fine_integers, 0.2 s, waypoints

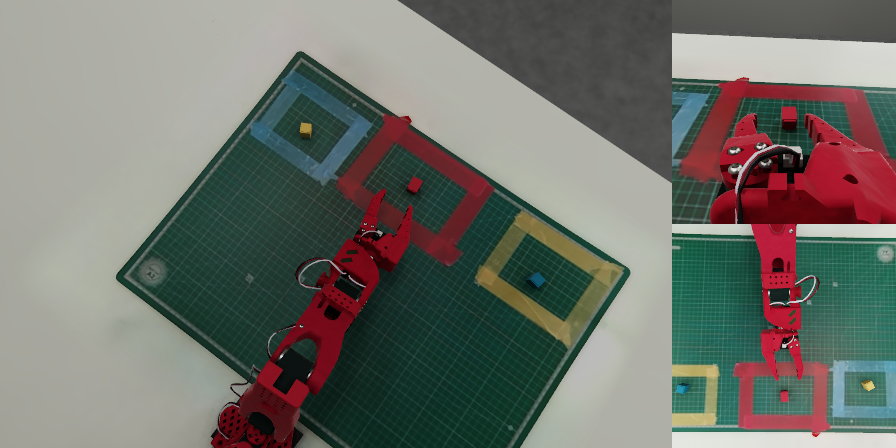R 345 36 61, 94 8 -32, 8 -100 1, 35. Camera 161 -4 749, 16 13 -98, 61 -79 0
34546,3556,6110,-25215,-1140,-18029,3493

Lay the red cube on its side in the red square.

32187,3446,7190,-25972,-1171,-16964,3550
